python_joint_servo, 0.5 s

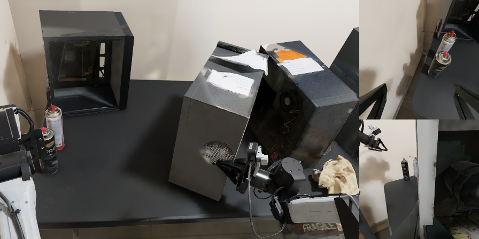R joints 9 72 11 62 -52 5, 261 -133 190, 47 88 2, 88 -47 -6, 3. L joints 21 50 57 -44 1 0, 261 407 265, 76 27 -59, 34 -94 0, 91. Camera -258 158 862, 71 -19 -68, -12 -98 15
right.servo_j([0.162, 1.253, 0.196, 1.082, -0.916, 0.080])
right.gripper.move(0.003)
left.servo_j([0.363, 0.866, 0.994, -0.765, 0.012, 0.005])
left.gripper.move(0.091)

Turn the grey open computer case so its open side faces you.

right.servo_j([0.257, 1.256, 0.205, 1.093, -0.820, 0.082])
right.gripper.move(0.000)
left.gripper.move(0.092)
